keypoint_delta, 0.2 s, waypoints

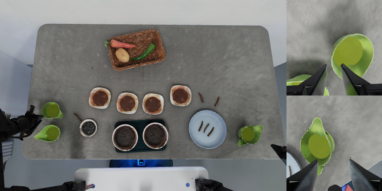R 594 716 -113, -8 91 41, 69 35 -63, 44. L -491 783 24, 15 94 29, 46 -33 83, 21. Camera 853, 1 98 18, 100 -1 0

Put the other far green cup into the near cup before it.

R500500500497498503503502497 L501529504507498503503502495
